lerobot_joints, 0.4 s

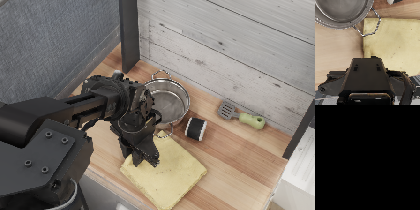R joints 12 6 40 1 45 21, 239 56 25, -1 0 -100, -16 -99 0, 9. Camera 0 -150 615, 47 32 -82, 56 -83 0
{"j1.pos": 11.9, "j2.pos": 5.7, "j3.pos": 39.9, "j4.pos": 0.6, "j5.pos": 45.3, "j6.pos": 21.1, "grip.pos": 17}

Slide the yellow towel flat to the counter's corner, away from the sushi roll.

{"j1.pos": 23.0, "j2.pos": 6.1, "j3.pos": 39.9, "j4.pos": 0.7, "j5.pos": 44.5, "j6.pos": 23.9, "grip.pos": 0}
